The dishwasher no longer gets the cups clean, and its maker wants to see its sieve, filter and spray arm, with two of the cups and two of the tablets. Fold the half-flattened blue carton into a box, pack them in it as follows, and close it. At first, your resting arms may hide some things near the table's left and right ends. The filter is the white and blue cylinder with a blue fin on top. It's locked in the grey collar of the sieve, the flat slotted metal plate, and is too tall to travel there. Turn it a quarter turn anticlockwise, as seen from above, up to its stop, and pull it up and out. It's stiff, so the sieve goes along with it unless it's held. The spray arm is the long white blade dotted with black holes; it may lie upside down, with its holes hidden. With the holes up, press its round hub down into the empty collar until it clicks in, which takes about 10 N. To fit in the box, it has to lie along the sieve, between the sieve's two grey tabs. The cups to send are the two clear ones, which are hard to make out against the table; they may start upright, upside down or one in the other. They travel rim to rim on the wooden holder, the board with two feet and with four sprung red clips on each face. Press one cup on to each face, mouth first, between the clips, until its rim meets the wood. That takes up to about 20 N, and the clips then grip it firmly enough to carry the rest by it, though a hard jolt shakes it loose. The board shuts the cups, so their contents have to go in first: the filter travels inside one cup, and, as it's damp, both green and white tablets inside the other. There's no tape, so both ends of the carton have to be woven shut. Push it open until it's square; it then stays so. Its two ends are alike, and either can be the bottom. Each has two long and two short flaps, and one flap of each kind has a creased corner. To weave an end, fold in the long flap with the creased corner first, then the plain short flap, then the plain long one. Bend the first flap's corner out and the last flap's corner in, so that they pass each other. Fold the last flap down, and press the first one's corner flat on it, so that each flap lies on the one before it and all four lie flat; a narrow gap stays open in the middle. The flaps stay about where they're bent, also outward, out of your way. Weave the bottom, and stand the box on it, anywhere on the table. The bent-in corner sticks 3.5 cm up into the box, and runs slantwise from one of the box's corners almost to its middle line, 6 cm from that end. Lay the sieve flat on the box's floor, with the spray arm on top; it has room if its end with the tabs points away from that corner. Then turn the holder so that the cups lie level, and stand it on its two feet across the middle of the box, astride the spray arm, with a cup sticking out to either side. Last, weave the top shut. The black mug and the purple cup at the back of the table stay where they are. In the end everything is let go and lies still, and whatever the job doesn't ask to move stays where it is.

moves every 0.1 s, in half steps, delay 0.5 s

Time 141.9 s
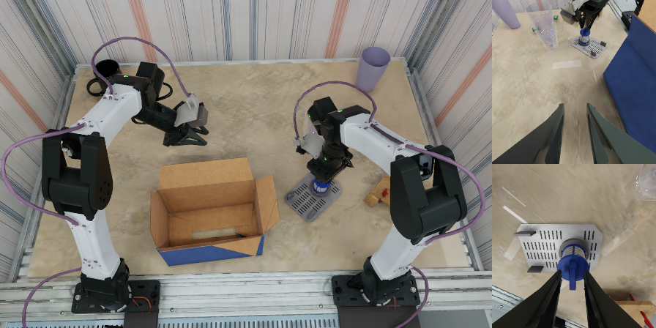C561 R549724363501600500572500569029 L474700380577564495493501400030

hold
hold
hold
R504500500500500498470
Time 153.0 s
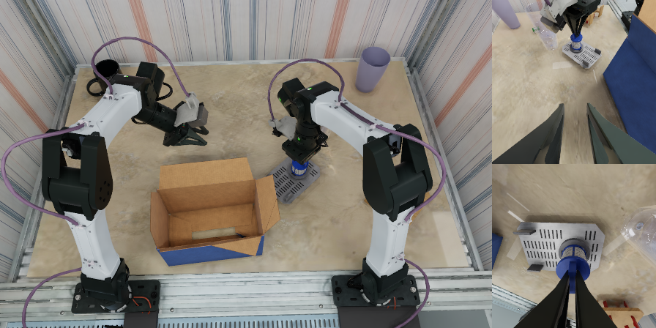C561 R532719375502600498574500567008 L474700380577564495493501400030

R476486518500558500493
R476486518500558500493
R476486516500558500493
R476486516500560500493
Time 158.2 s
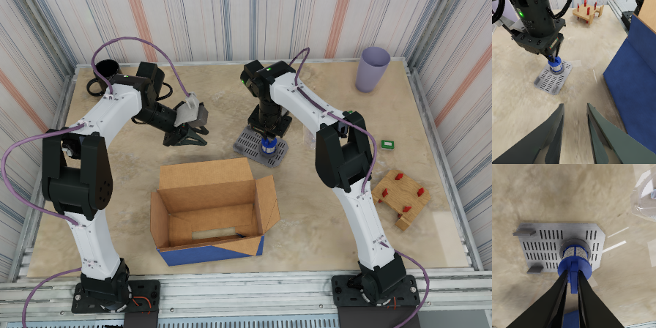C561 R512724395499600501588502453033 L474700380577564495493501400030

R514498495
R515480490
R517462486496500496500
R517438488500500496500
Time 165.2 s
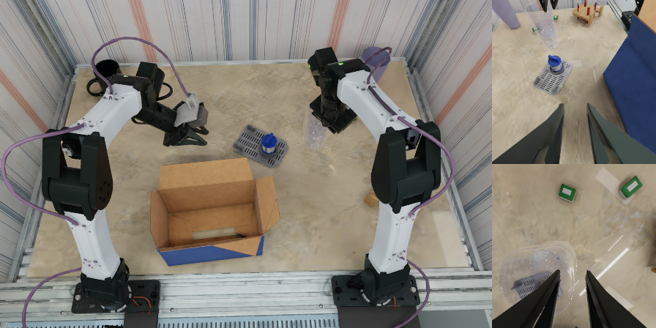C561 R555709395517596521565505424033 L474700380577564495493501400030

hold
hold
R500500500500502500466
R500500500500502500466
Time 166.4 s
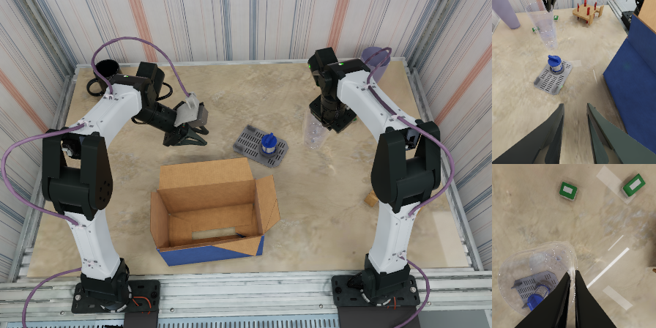C561 R555709395515597520565506424007 L474700380577564495493501400030

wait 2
R503482494496502498493
R507466487494502497493
R507448485494502497493
R508430481
R503418486500500500493
R499416488502498500493
R489426489502490500493
R479436490502484502493
R458450486502472502493
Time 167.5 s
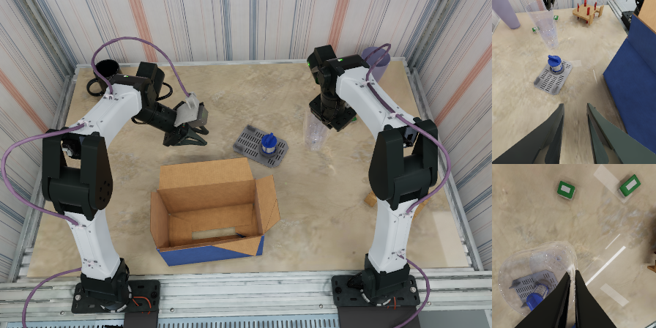C561 R555706395517597517565502424007 L474700380577564495493501400030

R440454486502462504493
R426458483502452504493
R418456482503446506493
R416458480503444508493
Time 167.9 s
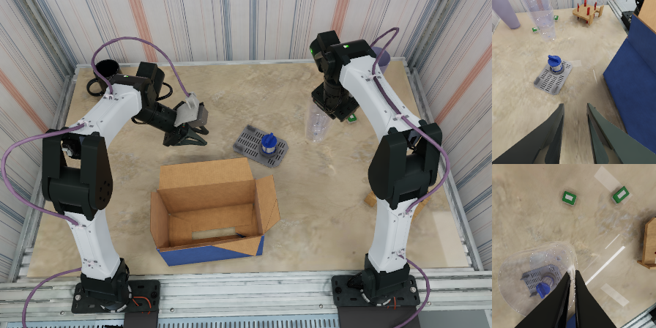C561 R554696395516597519566503425007 L474700380577564495493501400030

R415460478501442508493
R415464478501442508493
R414468480501442508493
R412474481503442510493
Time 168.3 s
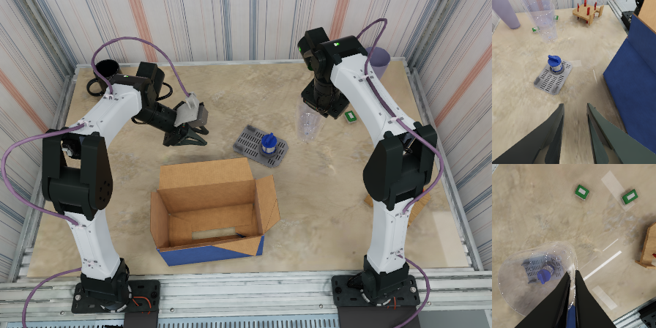C561 R545693394513597521579502439007 L474700380577564495493501400030

R410478481503442510493
R408486483505440512493
R400496486505438514493
R396508488505438514493
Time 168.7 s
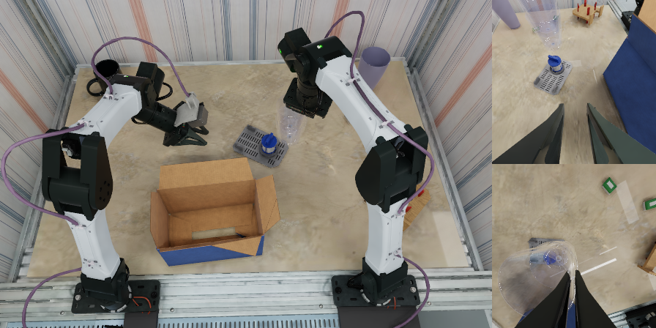C561 R532691391507597523594502465007 L474700380577564495493501400030

R390522489506438516493
R415520490503454514493
R414536486499454514493
R406550481497450512493
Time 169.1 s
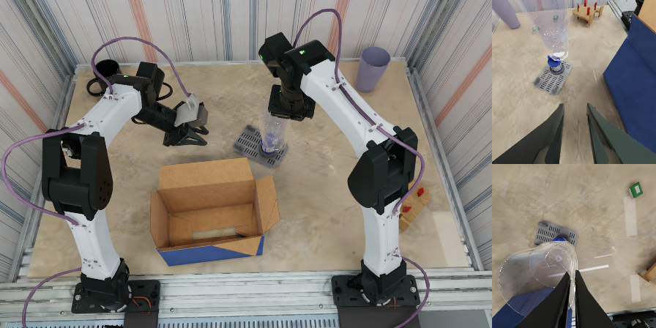C561 R522691389502597524599501487007 L474700380577564495493501400030

R412552481495456513493
R399566474491452513493
R401562474493450513493
R422520488502460516493
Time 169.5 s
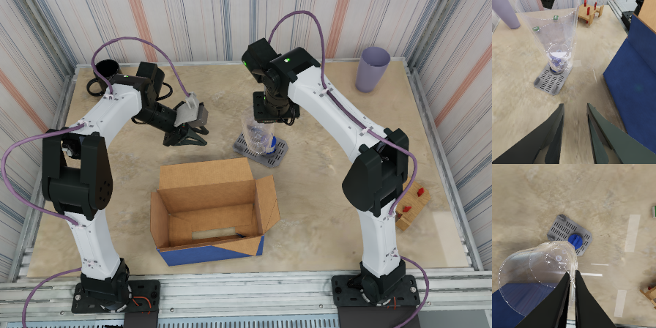C561 R513692388497596528600501510007 L474700380577564495493501400030

R427502491506462518493
R433500493506464516493
R439504492505468514493
R447510493503472514493
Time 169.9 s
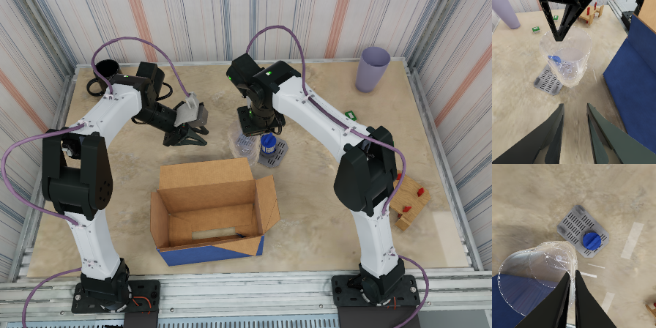C561 R502705384493598520595500530007 L474700380577564495493501400030

R453512495503478514493
R459518494501482514493
R467524491499486512493
R471530489497488510493
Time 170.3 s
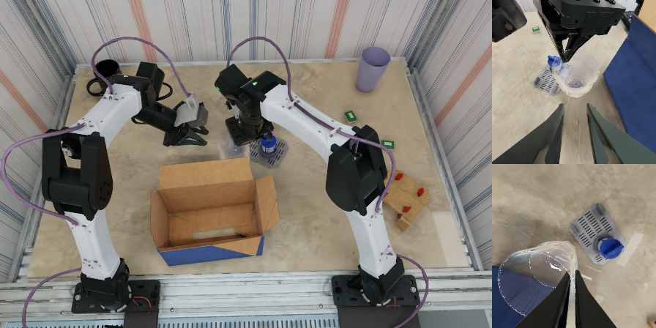C561 R496708383489597520589501545007 L474700380577564495493501400030

R473534487497490508493
R473540487495492509493
R474546484495492507493
R474550484493492507493
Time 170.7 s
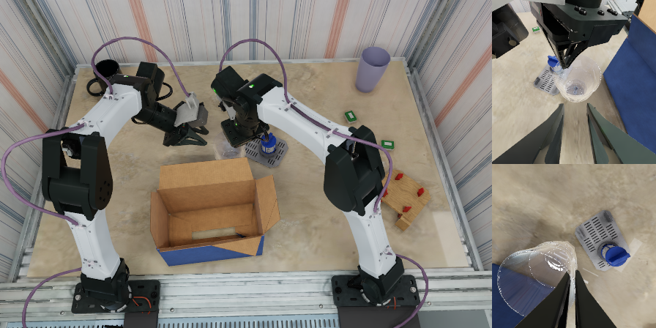C561 R494708384487597522587501549007 L474700380577564495493501400030

R474550484492492505493
R474550484492492505493
R474550484492492505493
R474550484492492505493
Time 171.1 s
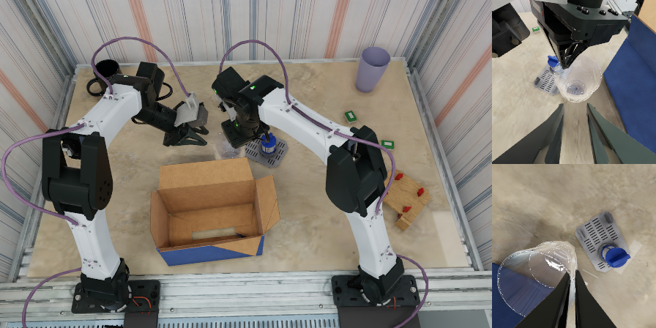C561 R494708384486596523587501549007 L474700380577564495493501400030

R474550484490492505493
R474550484490492505493
R474550484490492505493
R474550484490494505493
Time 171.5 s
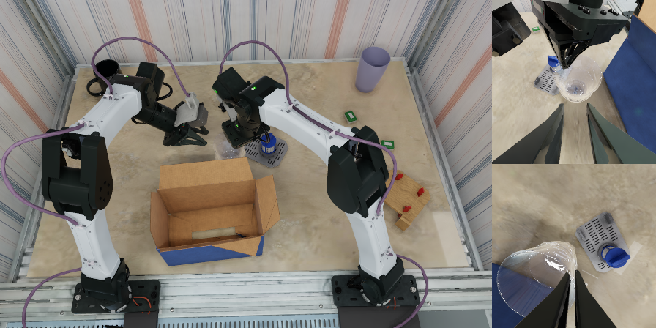C561 R494708384486596523587501550007 L474700380577564495493501400030

R474550484490494505493
R474550484490492505493
R474550484490492505493
R474550484490492505493
R474550484490494505493
R500500500500500500493
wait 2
R498502498
R498502498 L496506500505492487540
R498502498 L492512501512486475540
R498502498 L488510501519482464540
R498502498 L489486513530480457523
R498502498 L492470517534480458512
R498502498 L491470513530482461500
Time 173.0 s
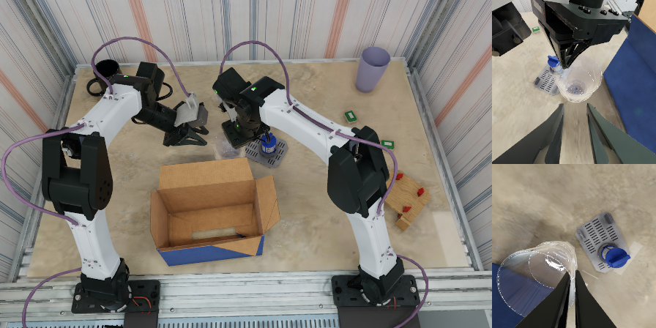C561 R494708384485596523587501550007 L474701380577563495493501400049

R498502498 L489474509527482465500
L489478507523484468500
R498498496 L488478505521484470500
R497494494496500498493 L491474507521486472500
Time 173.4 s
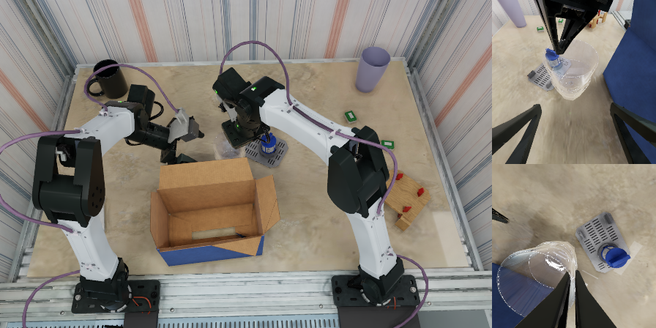C561 R494708384485596523587501550007 L470709376586552504504501400091

R489494491 L490472505522486476500
R481494490494500499493 L491472507522488478500
R472496485494500499493 L491470507522488478500
R462496482494500499493 L491472507522490480500
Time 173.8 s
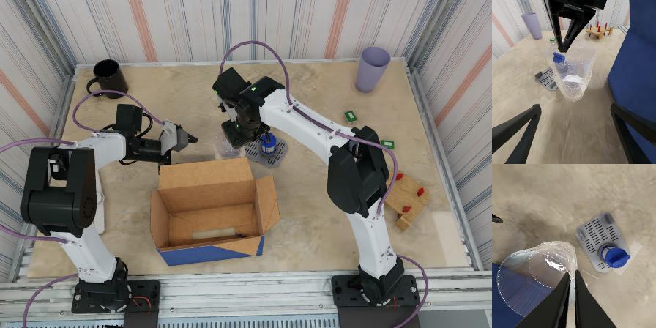C561 R494708384485596523587501550007 L467712374591539515515503401091

R462498480 L494480503513492485500
R468498481 L498490500503494488500
R478500484 L498494502501496490500
R485504489496500502493 L498498502501496492500
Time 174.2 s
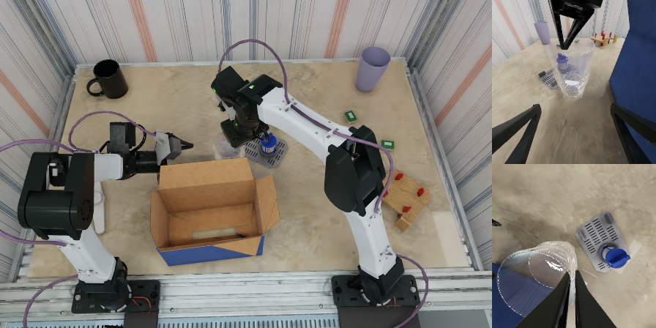C561 R492708384487597522587501550007 L465714372593528524524503403091

R489504489 L498500502503496494500
R489504489 L500498502505498493500
R491504489 L500500502505498493500
R491504489 L500500504506498495500
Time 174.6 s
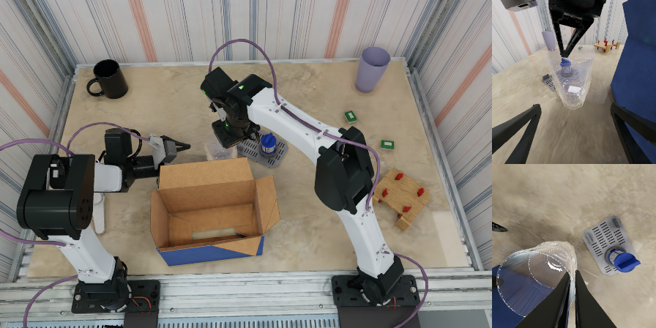C561 R488708383487597521587501550007 L464713371594523527527502404091

R491504489 L500500502506498495500
R491504489 L500498502506498495500
R493504489 L502500502506500495500
R493504491 L502502502506500495500
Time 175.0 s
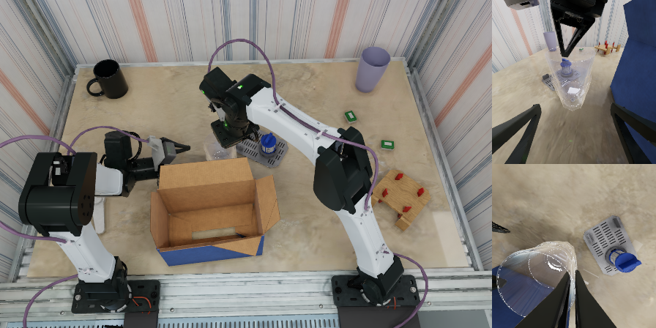C561 R488708383487597521587501550007 L464714371594521527528501404091

R493504491 L502502502507500493500
R495504490 L504502502507500493500
R495504492 L506500501508500495500
R495504492 L506496503508500495500
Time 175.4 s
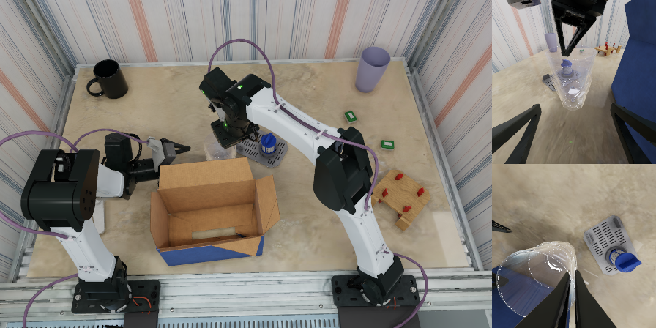C561 R488708383487597521587501550007 L464715371594520528528501404091

R497504492 L508496501508500495500
R497504494 L508500501508502495500
R499504494 L508502499506502495500
R499504494 L508500501508502495500
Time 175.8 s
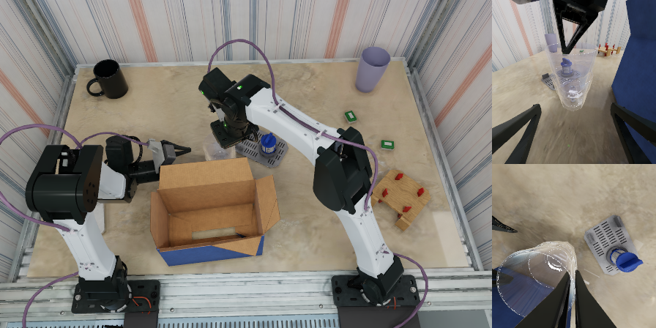C561 R487708383487597521587501549007 L465717372594518528529500404091

R500504496 L510498501508502495500
R502504496 L512500501508502495500
R502504496 L514498499508502495500
R502504496 L514498499508502495500
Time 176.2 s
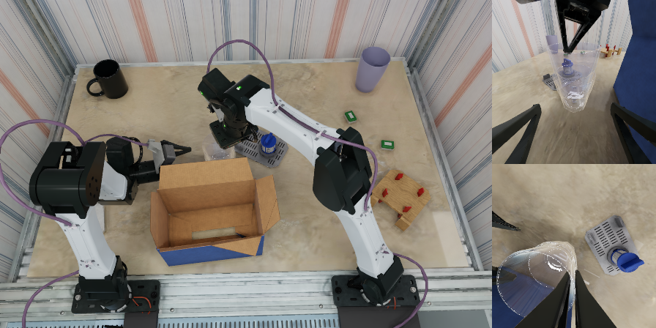C561 R487708383486597521587501550007 L465718372595516528529500404091

R502504496 L512498499510502495500
R502504496 L512498499508502495500
R502504496 L512502499506502495500
R502504496 L514504499504502496500
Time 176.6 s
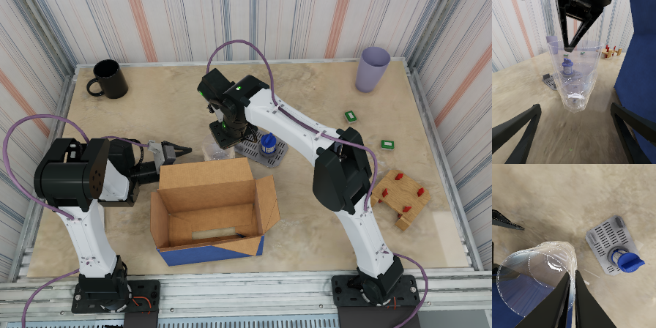C561 R487708383486597521587501550007 L465719373595514528529499404091

R502504498 L512502499
R502504498 L510496499
R502504498 L508490501506502499500
R502502498 L508490501506502499500
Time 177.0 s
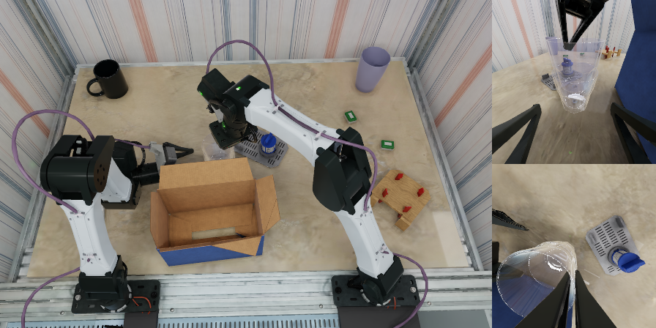C561 R487708383486597521587501550007 L466720373595512528528499404091

R502502498 L508492501506500499500
L506492501506500499500
L506492501506500499500
L502494504
